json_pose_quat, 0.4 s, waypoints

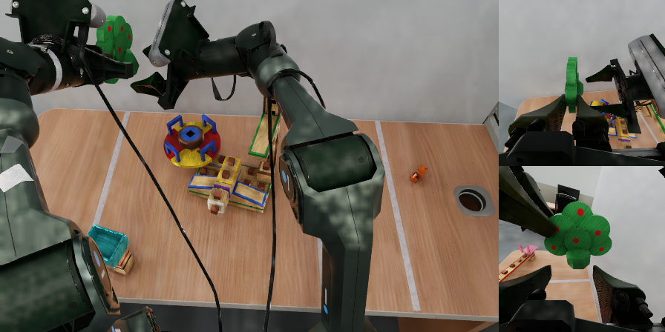R 415 183 248, 17 91 -37, 98 -11 18, 67. L 374 234 300, 81 -12 -57, -13 -99 3, 16. Camera -112 -31 712, 58 3 -81, 6 -100 0
{"right": {"position": [0.415, 0.183, 0.248], "rotation": [0.314, -0.582, -0.589, -0.463], "gripper": 0.067}, "left": {"position": [0.374, 0.234, 0.300], "rotation": [0.044, 0.884, -0.048, 0.462], "gripper": 0.016}}

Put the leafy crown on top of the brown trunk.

{"right": {"position": [0.419, 0.185, 0.250], "rotation": [0.315, -0.582, -0.585, -0.469], "gripper": 0.068}, "left": {"rotation": [0.044, 0.884, -0.049, 0.462], "gripper": 0.000}}
